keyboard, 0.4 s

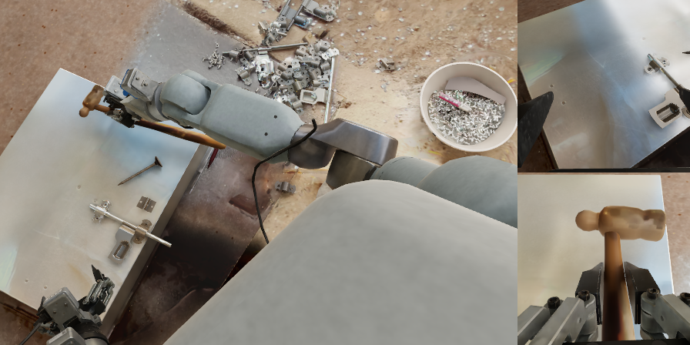R -342 1060 505, -70 68 24, 33 0 95, 19. L -358 969 109, -46 59 67, 82 -1 57, 101. Camera 1200, 0 95 32, 100 0 0

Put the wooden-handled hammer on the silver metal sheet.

R> a31 f14 w5 e1 x19
